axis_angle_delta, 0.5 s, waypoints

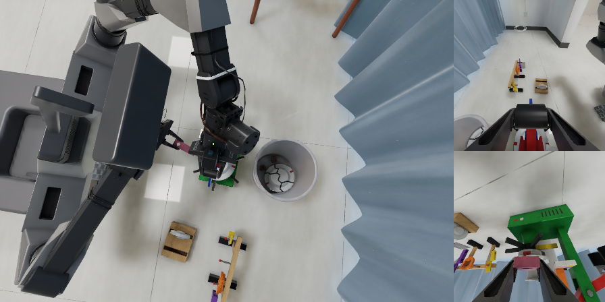R 163 51 224, 72 -25 -65, 33 95 0, 26. L 315 -49 443, -5 -64 -76, -100 7 0, 42. Camera 365 -89 1080, -2 16 -99, 99 15 0

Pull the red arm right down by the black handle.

right position: 0.0 0.0 0.0; gripper: 0.0
left position: -0.1 -0.7 -0.8; rotation: 0.86 0.48 0.16 0.6; gripper: 0.0
